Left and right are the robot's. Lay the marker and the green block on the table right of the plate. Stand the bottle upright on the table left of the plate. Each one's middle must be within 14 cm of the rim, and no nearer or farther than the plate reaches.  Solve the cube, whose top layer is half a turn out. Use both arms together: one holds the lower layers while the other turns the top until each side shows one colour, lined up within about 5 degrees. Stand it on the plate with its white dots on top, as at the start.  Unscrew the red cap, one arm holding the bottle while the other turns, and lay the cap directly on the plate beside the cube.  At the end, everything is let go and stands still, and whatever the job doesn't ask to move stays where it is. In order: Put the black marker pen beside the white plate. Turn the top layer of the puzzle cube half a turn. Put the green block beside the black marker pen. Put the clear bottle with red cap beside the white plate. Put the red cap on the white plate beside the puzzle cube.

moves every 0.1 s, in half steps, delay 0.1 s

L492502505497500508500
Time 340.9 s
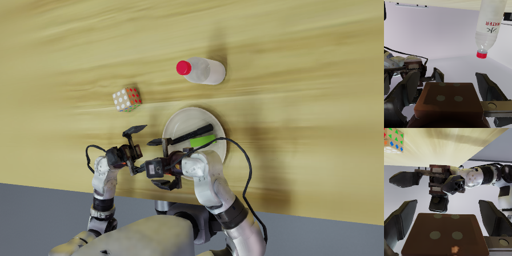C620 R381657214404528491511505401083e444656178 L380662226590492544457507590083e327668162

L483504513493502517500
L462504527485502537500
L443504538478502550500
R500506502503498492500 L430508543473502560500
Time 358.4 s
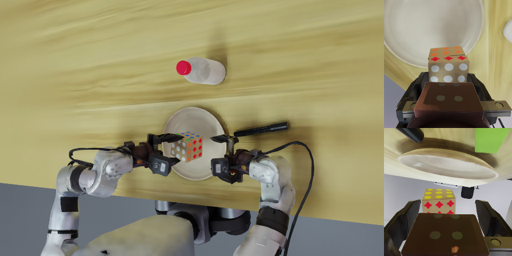C620 R411676220404526511494516402073e452641178 L398669223543590509521481596054e340634203

R503486510504512530500
R508494505501506514500
R508500501500504506500
R508506499
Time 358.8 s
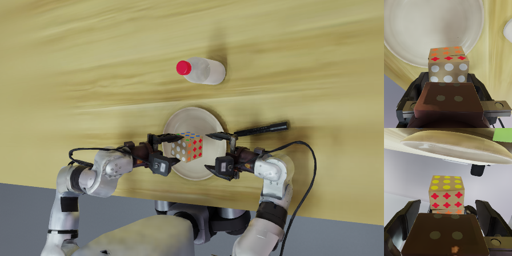C620 R410673222402513514488517402073e450646179 L398669223543590509521481596054e340634203

R506506498
R506506498
R506504496
R506506496
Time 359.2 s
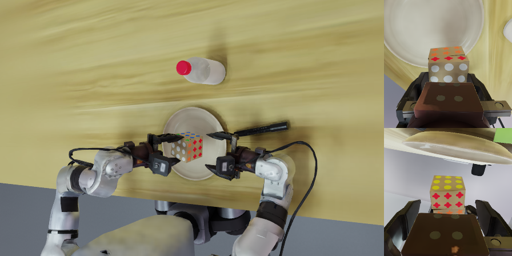C620 R411673222402512515487517402073e449647179 L398669223543590509521481596054e340634203

R504504496
hold
hold
hold
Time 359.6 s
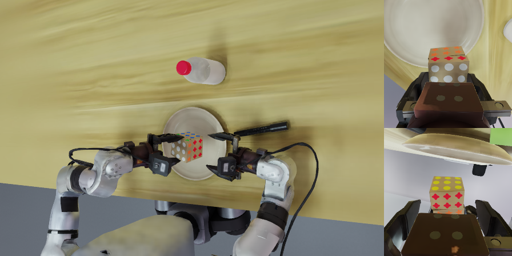C620 R411674222402512515487516402073e450647179 L398669223543590509521481596054e340634203

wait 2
R488500503
R473500506
R445504508
R425506508
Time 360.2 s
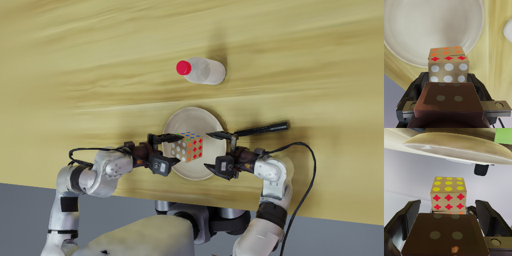C620 R408674223402512517485516403073e449647179 L398669223543590509521481596054e340634203

R421508508
R425510504
R448508502
R466506499
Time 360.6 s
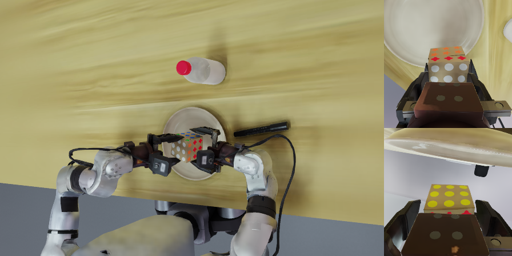C620 R397675224402513517485516402073e448647181 L398669223543590509521481596054e340634203

R482502501500498498460
R488500499500498500460
R492498499500496500470
R494498500500496500476
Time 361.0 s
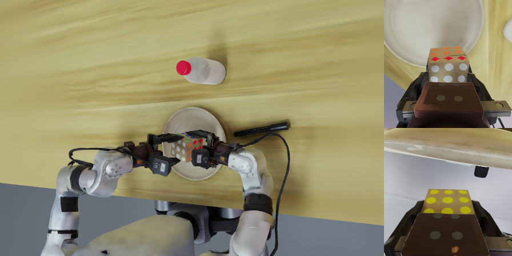C620 R395676225402513517485516402054e448647181 L398669223543590509521481596054e340634203

R494498500500498500476
R494498500502498500476
R494498500 L502500500510524503490
R494498500 L502500500517548507490
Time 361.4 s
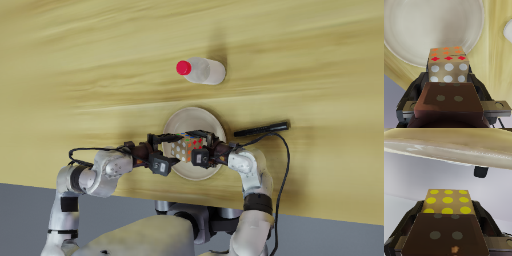C620 R394676225402514516486515402054e448647181 L397669223543590508523480595054e339633203

R496496500 L502500500529584512490
L504500500535604515490
L504502498539616515490
L502502500539616515490
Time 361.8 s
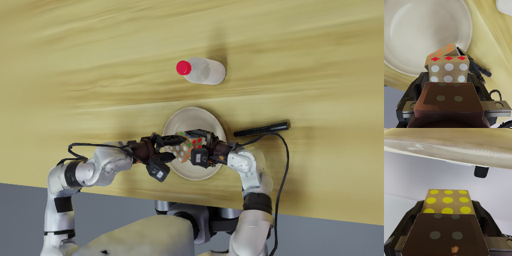C620 R394676225402514517486516402054e448647182 L397669223539592502571469564054e338629204

L502502500541618515490
L502502500539618515490
L502500502539616515490
L502500500537616513490
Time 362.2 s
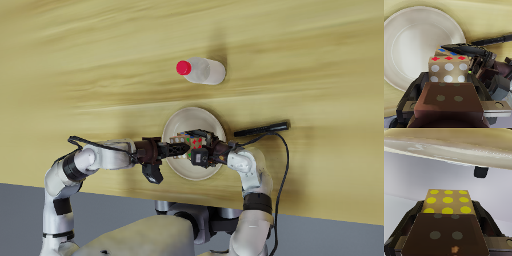C620 R394676225402514516486516402054e448647182 L397669224528596500596472492054e345625204

L500502502535614513490
R496500498 L498502500533612515490
R494498496 L494500502533608517490
R492498495 L496500500535608517490
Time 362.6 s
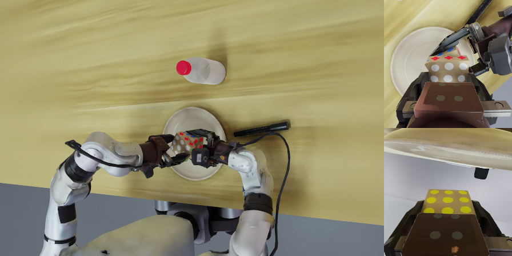C620 R395676225402515517486516402054e448647182 L397669224521598505567489426054e354619203

R494496498 L498498502537610517490
L504500502539614515490
L506504504535602513490
L508506501527588510490e493452489
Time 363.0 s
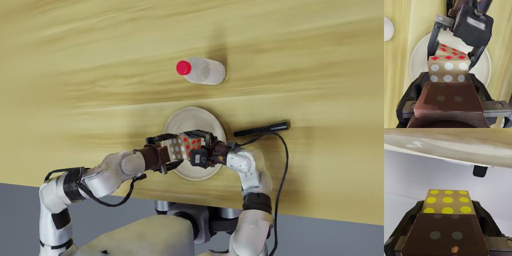C620 R394675224402513515487517402054e448647182 L396668224516598513509511401054e355612202

R502504502 L510504501516554505490e499468490
R502504502 L510504501508526501490
R502502502 L510504503502508496490
L508500503500504496490
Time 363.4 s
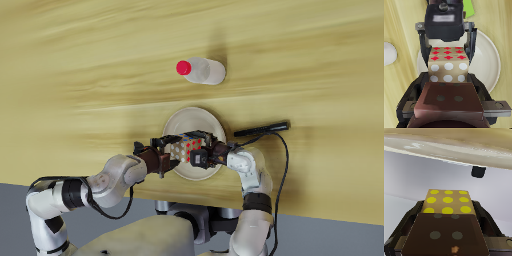C620 R394676224402514514488517402054e448647182 L396669224515598515486517402054e355607201

L510500505
R500500504 L508500505
L508500503
L508498503
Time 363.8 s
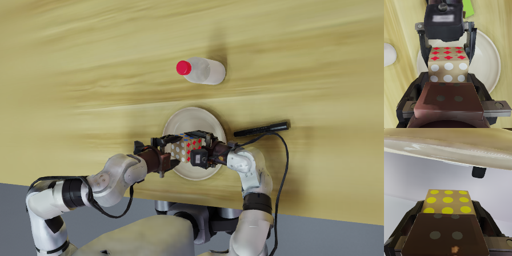C620 R394676224402514515487516402054e448647182 L396669224515598515486517402054e355607201

L506498502
L506498502
L508498501
L506498500
L506498500
L506498500
L506498500
L506498500
R500498500500500502529 L506498500
R500498500500500502529 L508498501
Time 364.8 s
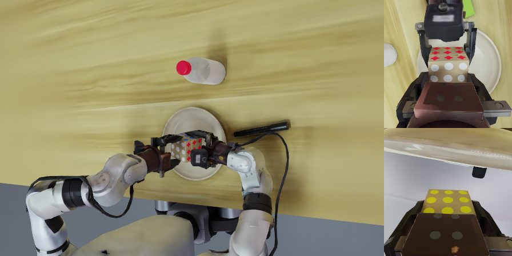C620 R393676225402513516486516402060e448647182 L398669224518597515484518403054e355607201

R502500496500498498522
R506502498 L487500507500494502490
R504502498 L489500507
R504504498 L494500504
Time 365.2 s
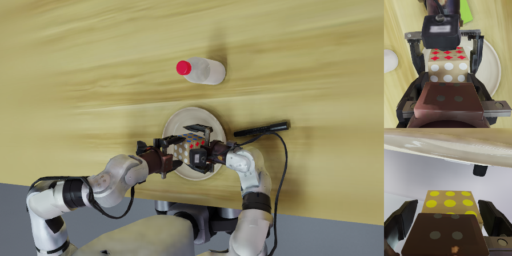C620 R393675225402512516487516402081e448647182 L398669224518597515484518403054e355608201

R504504498
R520502496
R535498495
R575490492
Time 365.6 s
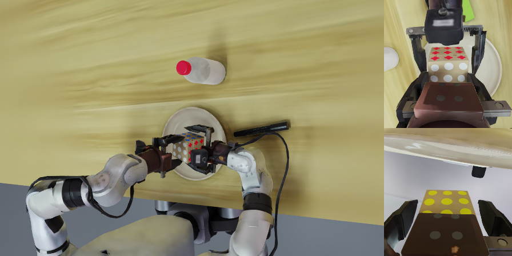C620 R395676224402514514488516402081e448647181 L398669224518597515485518403054e355607201

R605484488
R618480503498512504500 L498508500497502508490e523482488
R613476521498518504500 L496514498495504518490e542482481
R585474565492536505500 L494528500489508533490
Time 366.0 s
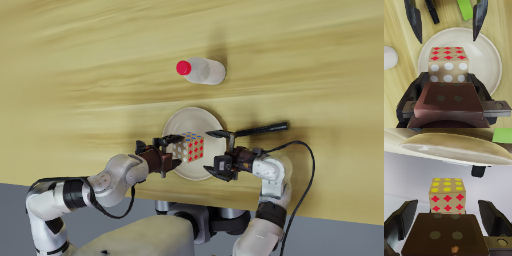C620 R414673223402514517485515402081e450646180 L398670223513598514482516403054e359608199

R560474599488550505500 L488542501482510547490
R525484622481560507500 L487546509487512543490
R508494631479564506500 L486544521495508534490
R482510625478558504500 L484538525501500518490
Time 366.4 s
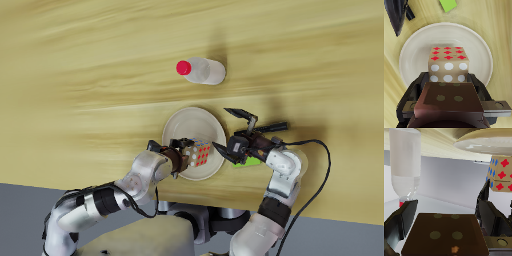C620 R420668243413513548453507412081e448644184 L398679221490599502473499404054e371613195

R465520616480550502500 L488534523505500510490
R465522584484534501500 L486518523508498505490
R474518556490522499500 L491510517508500503490
R488514527494510498500 L493502515506500502521
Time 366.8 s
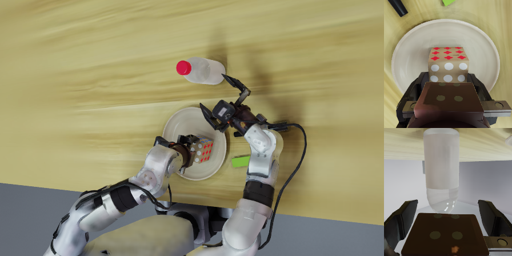C620 R414670259425516564435499424081e445644188 L397684222487599502472498404054e374619193

R499508512498504498500 L493502510504500504521e509500493
R502504502 L493500510504500502517e509500493
L493498508
L491498509
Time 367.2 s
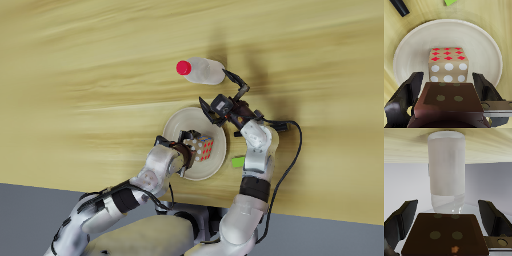C620 R414672261427517566433498426081e443645190 L397684222487599503472499404074e375619193

L493498510
L495498510
L498498506
hold
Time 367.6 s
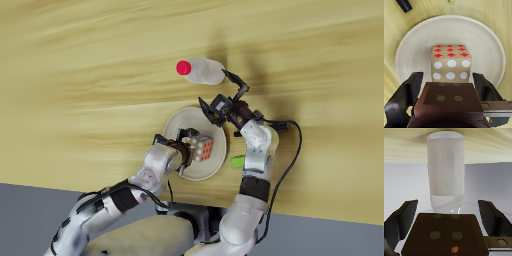C620 R414672261427517566433498426081e443645190 L397684223487599504473500404074e375619193

L500490498
L500476500
L500454500
L500440496
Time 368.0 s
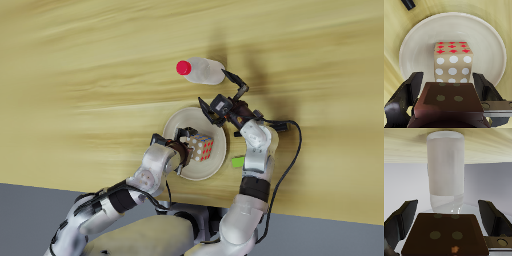C620 R414672261427517566433498426081e443645190 L396680224486599506472502404074e375616192

L501446492
L501460490e505470486
L501482492e507486489
L500494496
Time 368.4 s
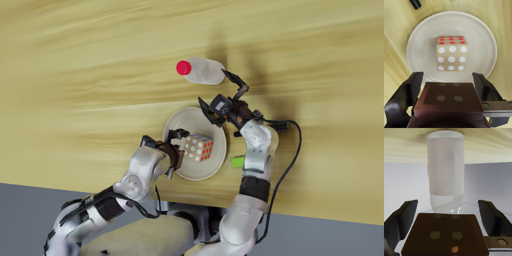C620 R414672261427517566433498426081e443645190 L397671224486599505472501404074e375610191

hold
hold
hold
hold
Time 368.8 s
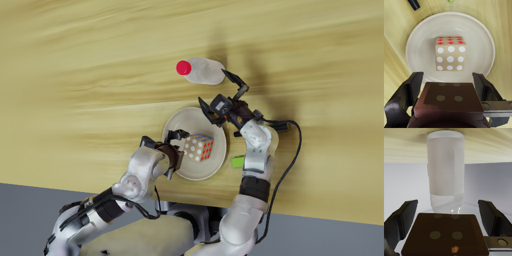C620 R414672261427517566433498426081e443645190 L396672223486599504472500404074e375609191

R491502507 L486490501500490500473
R483504515 L474480500500482498473
R467510532 L442462495500462496485
R457518543 L423450490499448492500
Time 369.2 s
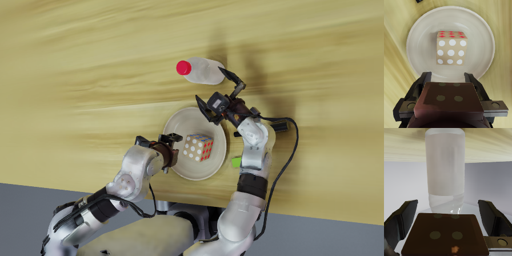C620 R410671264427516566433499426081e439646193 L392668225488599504483502402048e371604191

R459518543 L405442485499436492500
R471520538496504496500 L401444478497434492500
R488516525496506496500 L399442478497432492500
R499512516498504496500 L397440482497432492500
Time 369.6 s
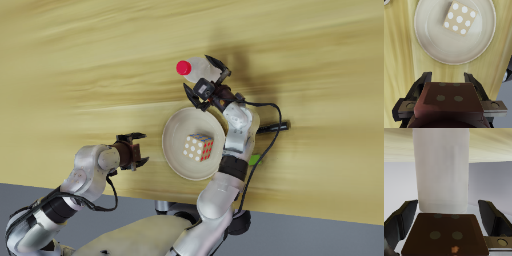C620 R402673270426516565434498425081e429647199 L376657224493600502518504402048e360592190

R510508507498502498460 L397440484496434494500
R498504502500498500460 L401440488498436494500e421474482
R496504500500498500467 L425458488496452496500e439488489
R494504500500496500477 L446468492498466498500
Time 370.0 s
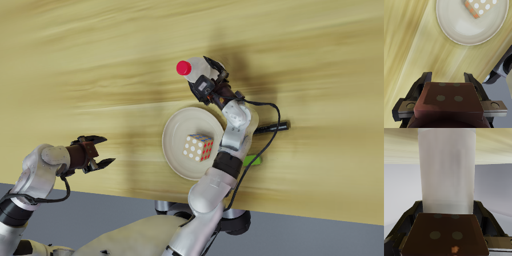C620 R403674272428518567431498427058e424647201 L359645223500600501557501418048e347585187

R494504500500496500477 L476486494498486504500
R494504500500496500477 L488492499500494502500
R496496500 L496498502
R496490500
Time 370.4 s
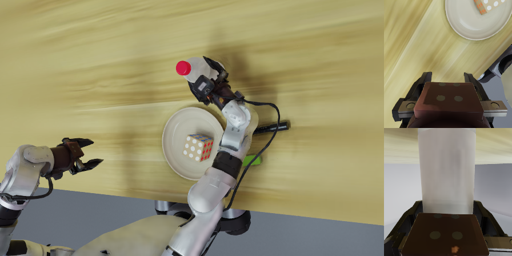C620 R403674272428518567431499427058e425647201 L354643222500600499565499424048e343584186

R498474500
R500458502
R494454502e570480475 Le492506505
R484456499 Le492506505
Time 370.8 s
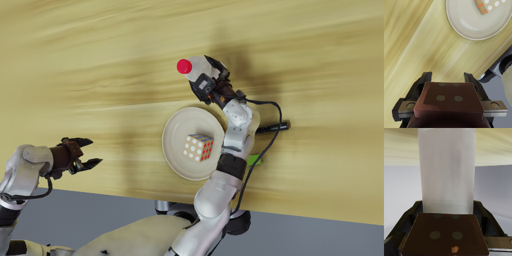C620 R405671272429521567431498428058e429645200 L353642222500600499565500424048e342584186

R474470498504494506490
R496476504506500504490
R504478506506502502490
R504478506508502503490
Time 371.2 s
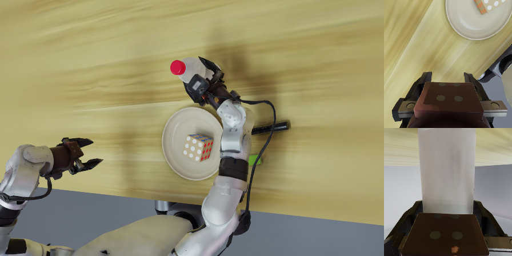C620 R402670271427521565433497426058e434644198 L354642222500600499565500424048e341584186

R502478506506502502490
R502478506508502505490
R500480504506500504490
R502484504506500502490
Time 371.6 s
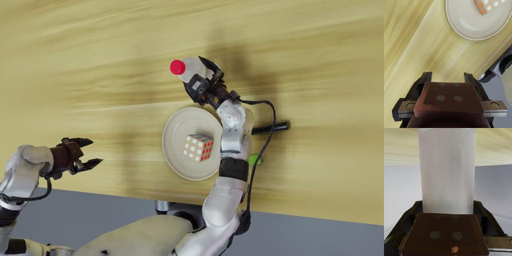C620 R402668271427520566433498426058e435644198 L354642222500600500565500424048e341584186

R502490504
R502492504
R500494502
hold
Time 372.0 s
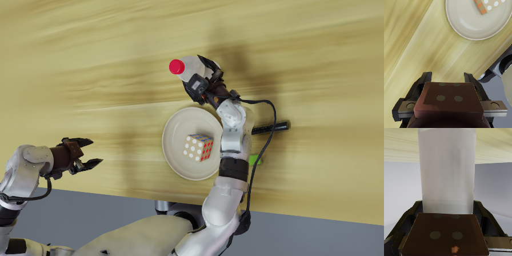C620 R403667272427519566433499426058e435643198 L354642222500600499565500424048e341584186

hold
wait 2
R487500493
R473500488500496500490
R436504469498488500490
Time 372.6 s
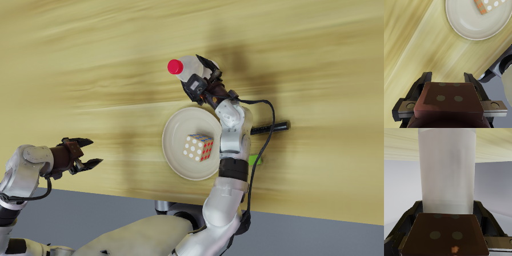C620 R401666271427517567432500426058e436643198 L354642222500600499565500424048e341584186

R411512455496484500490
R390512441496480498490
R378510438498478498490
R381508435500478498490
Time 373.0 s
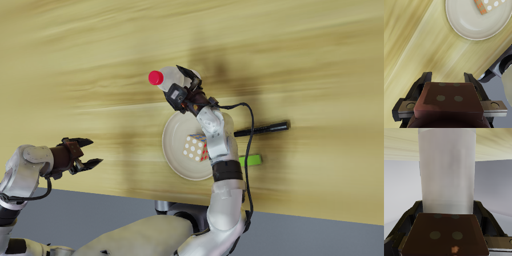C620 R384666263421517559440498420058e437644196 L354642222500600499565500424048e341584186

R385508431500478498490
R390506421500478498490
R394504414500478498490
R407502400500476498490
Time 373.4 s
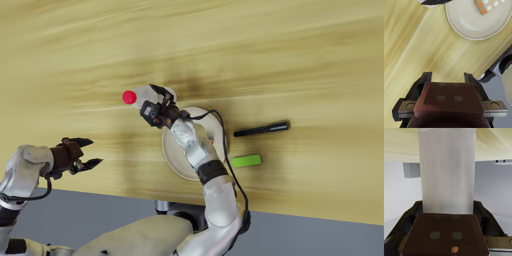C620 R366667252415518550449498414058e436645197 L354642222500600499565500424048e341584186

R418502391502476500490
R433506380502476500490e504528480
R445512377502478500490e504532476
R458516394502482500490
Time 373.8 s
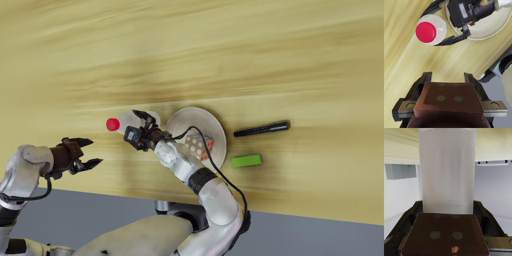C620 R355668235410519540459497409058e435647195 L354642222500600499565500424048e341584186

R466514417506484502490
R480526448504490502490
R486528469502494502490
R491518483
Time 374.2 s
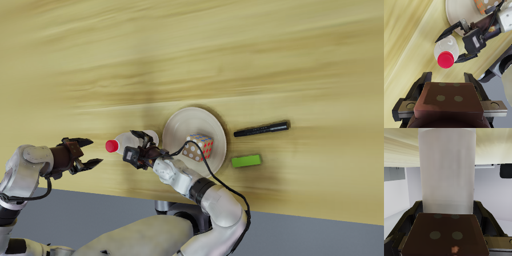C620 R351673223408519534465498406058e436651192 L354642222500600499565500424048e341584186

R493514487
R493506487
R493504487
R493504487
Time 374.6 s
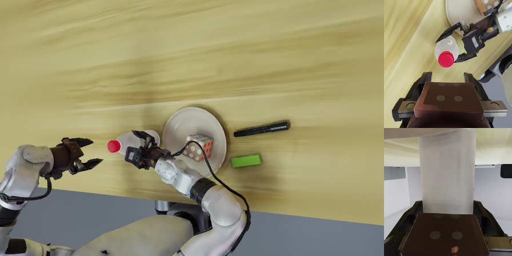C620 R351674224408519534465499406058e435652192 L354642222500600499565500424048e341584186

R493504487
R493504487
R493504487
R497504490
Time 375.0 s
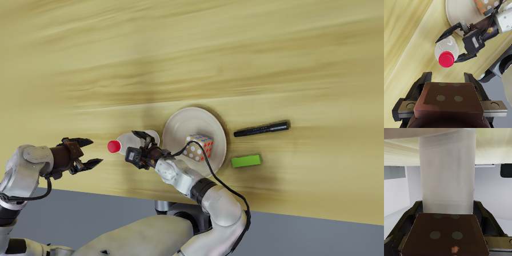C620 R351674223408518534465499406058e435653192 L354642222500600499565500424048e341584186

R497502492
R498502496
R500502496
hold
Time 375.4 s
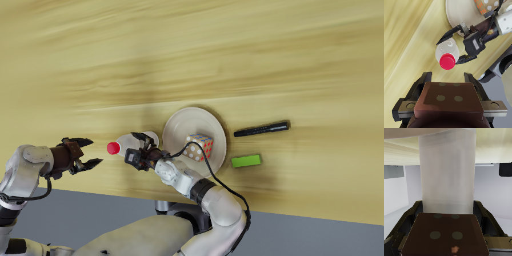C620 R350674222407518533466499406058e435653191 L354642222500600499565500424048e341584186

hold
hold
hold
L500512500
L500522500
